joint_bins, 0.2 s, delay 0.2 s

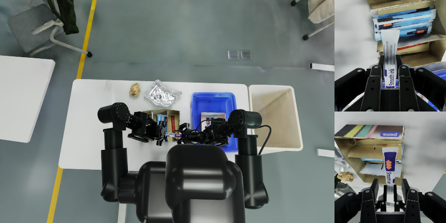R joints 101 -1 -48 107 -86 -5 -21, 260 12 191, 19 52 -83, -98 7 -18, 44. L joints -98 9 38 -106 94 -27 13, 270 88 164, 16 -15 -98, 98 -7 18, 20. Camera 34 57 1351, 30 1 -95, 4 -100 0

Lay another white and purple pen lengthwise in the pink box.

117 140 129 109 131 131 131 128 128 128 128 128 128 128 128 0
